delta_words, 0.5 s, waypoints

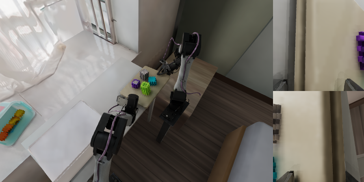R 175 832 698, -81 54 -23, 45 82 36, 38. L -29 836 486, 2 57 82, 25 -80 54, 45. Camera 861, 0 83 55, 100 0 0

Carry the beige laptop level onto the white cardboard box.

R down 1 away 1 tipaway 1 close 38 L down 2 near 1 tipaway 1 close 45
